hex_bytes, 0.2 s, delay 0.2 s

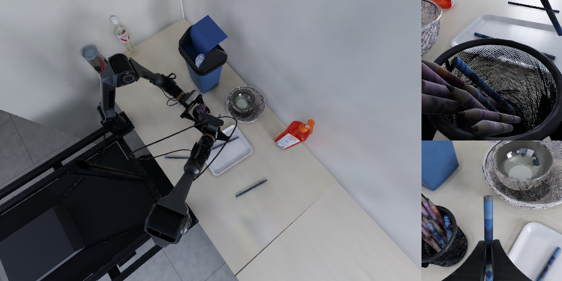R 23 743 278, 26 65 71, 91 9 -41, 7. L -56 844 372, 72 41 -56, -61 0 -79, 86. Camera 911, 0 97 26, 100 0 0

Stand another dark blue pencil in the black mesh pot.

9046F982488D948762FFF8008008008008008004D9
